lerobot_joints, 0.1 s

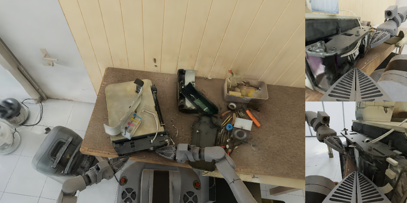R joints -66 -36 -27 -86 16 4 59, 415 28 46, 11 92 -37, 99 -12 -1, 0. L joints 108 27 -17 -103 -13 -6 -56, 367 201 40, 58 -71 -39, -77 -63 1, 0. Camera 40 49 1277, 50 2 -87, 6 -100 1
{"right_j1.pos": -66.1, "right_j2.pos": -36.1, "right_j3.pos": -27.4, "right_j4.pos": -86.3, "right_j5.pos": 15.5, "right_j6.pos": 4.0, "right_j7.pos": 59.5, "right_grip.pos": 0, "left_j1.pos": 108.2, "left_j2.pos": 26.7, "left_j3.pos": -16.7, "left_j4.pos": -102.6, "left_j5.pos": -13.3, "left_j6.pos": -6.2, "left_j7.pos": -55.9, "left_grip.pos": 0}

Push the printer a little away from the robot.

{"right_j1.pos": -65.2, "right_j2.pos": -36.1, "right_j3.pos": -27.1, "right_j4.pos": -86.0, "right_j5.pos": 16.0, "right_j6.pos": 3.7, "right_j7.pos": 59.0, "right_grip.pos": 0, "left_j1.pos": 107.6, "left_j2.pos": 26.5, "left_j3.pos": -17.1, "left_j4.pos": -103.4, "left_j5.pos": -14.1, "left_j6.pos": -5.4, "left_j7.pos": -55.5, "left_grip.pos": 0}
